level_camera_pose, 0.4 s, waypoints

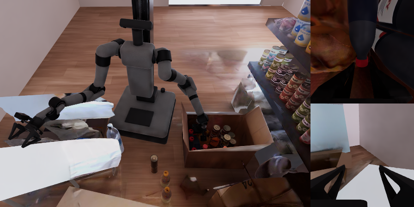R -640 749 450, -46 11 -88, -89 0 46, 89. L 318 1245 830, -26 95 15, -95 -22 -22, 39. Base. Camera 1347, 0 74 68, 100 0 0
R340687362454511412411500546089 L579811457474595515405478478039 B500500500

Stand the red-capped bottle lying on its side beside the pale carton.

R340687362454511412411499546089 L579815457474595515405478478031
